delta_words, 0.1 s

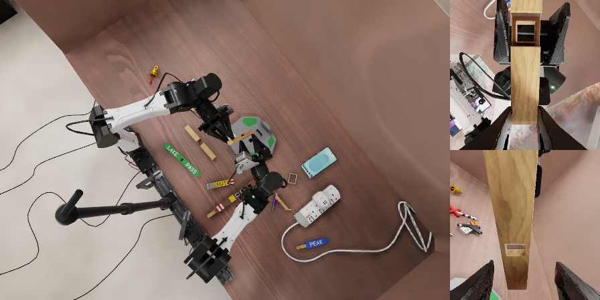R 78 1137 202, -33 11 94, 71 -62 33, 49. L 13 1069 196, 62 29 -73, 70 -62 35, 21. Camera 1406, 0 99 15, 100 0 0

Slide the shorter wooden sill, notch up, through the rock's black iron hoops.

R right 5 down 2 near 19 tipnear 1 open 1 L tipaway 0 close 10
